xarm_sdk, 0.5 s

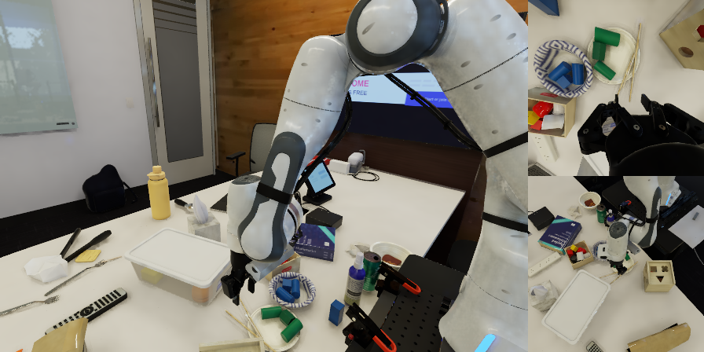R 488 152 93, 2 1 -100, 2 100 1, 56. Camera 92 549 642, 61 -72 -34, -76 -65 3
arm.set_servo_cartesian([487.7, 151.6, 92.7, 179.5, 1.1, 178.9])
arm.set_gripper_position(543)

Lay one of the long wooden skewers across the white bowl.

arm.set_servo_cartesian([490.9, 167.9, 76.0, 179.9, -0.1, 177.1])
arm.set_gripper_position(541)
